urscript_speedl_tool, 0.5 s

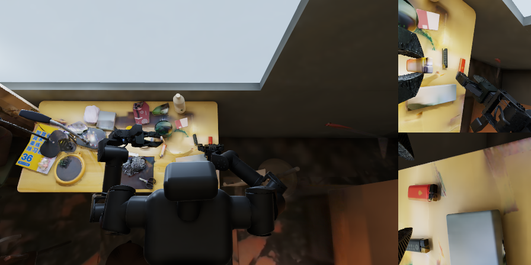R 84 1352 397, 0 85 52, -100 0 0, 95. L -196 1179 366, 77 63 14, 18 -1 -98, 22. Camera 1380, 1 94 33, 100 -1 0

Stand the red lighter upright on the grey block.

speedl(in_tool([-0.004, -0.016, 0.014, 0.03, -0.01, 0.06]), a=5) # right
rq_move(125) # right
speedl(in_tool([0.000, 0.000, 0.000, 0.00, 0.00, 0.00]), a=5) # left
rq_move(231) # left
